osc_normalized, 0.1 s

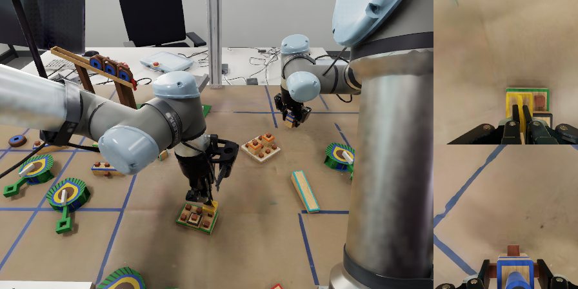R 674 -295 45, 16 -19 -97, -76 -65 0, 54. L 294 0 79, -6 -16 -99, -96 29 1, 6. Camera -67 -31 587, 74 2 -67, 2 -100 -1

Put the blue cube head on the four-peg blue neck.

[0.000, 0.000, 0.000, 0.000, 0.000, 0.000, 0.68, 0.000, 0.000, 0.000, 0.000, 0.000, 0.000, 1.00]
